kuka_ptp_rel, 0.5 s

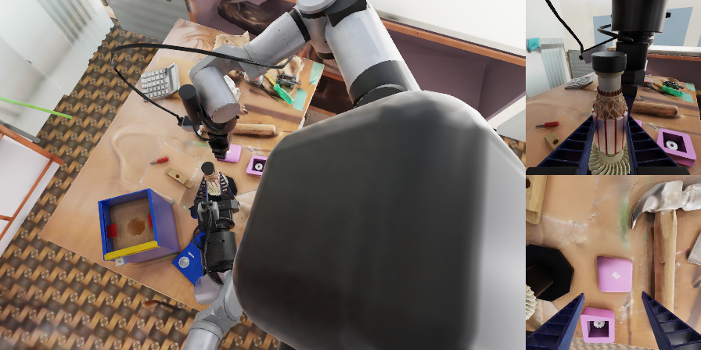R joints -52 -72 63 -103 -73 67 -52, 341 -306 72, 9 2 -100, 13 -99 -1, 76. L joints -52 25 -96 -81 -95 38 -58, 330 -184 137, 42 -91 0, -91 -42 1, 38. Camera 131 17 889, 9 -31 -95, -96 -29 0

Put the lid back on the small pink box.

R: PTP_REL {A1 1.11, A2 1.91, A3 0.93, A4 2.58, A5 1.53, A6 -1.81, A7 -0.72}
R: GRIP(75.4)
L: GRIP(0.0)
